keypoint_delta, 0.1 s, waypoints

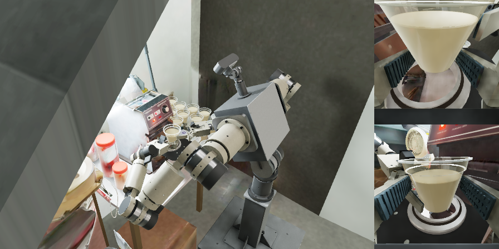R -61 879 1201, -97 4 -24, -24 0 97, 68. L -83 917 1194, 46 29 84, 87 3 -49, 60. Camera 1117, 0 56 83, 100 0 0

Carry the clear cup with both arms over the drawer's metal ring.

R498500496499500504501500496 L497501497492497506512499495
